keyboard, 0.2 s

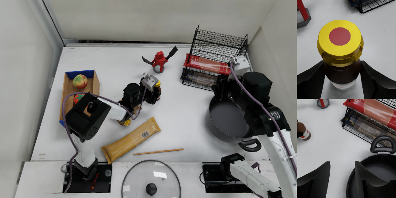R 271 646 425, -25 42 87, 96 0 28, 36. L 42 872 544, 69 23 69, 71 -1 -70, 50. Camera 951, 1 87 49, 100 -1 0

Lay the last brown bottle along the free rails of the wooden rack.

L> r1 w1 x42
